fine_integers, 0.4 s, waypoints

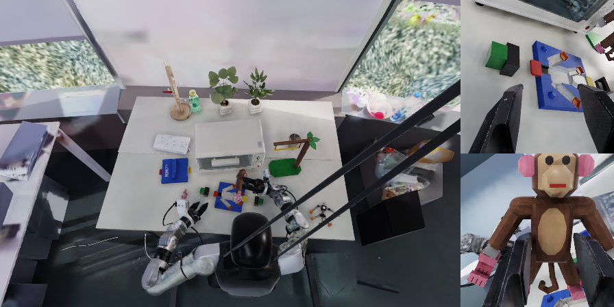R 312 25 131, 10 93 36, 87 9 -48, 32. L 224 193 87, 78 -47 -41, -21 -82 53, 42. Camera -84 47 1137, 47 3 -88, 5 -100 -1
31235,2546,13075,-11307,-5705,-9914,3181,22381,19306,8676,22270,943,12046,4245

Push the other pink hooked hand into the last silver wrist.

31253,2560,13072,-11329,-5704,-9919,0,23812,27657,6782,27292,-1020,11930,4322
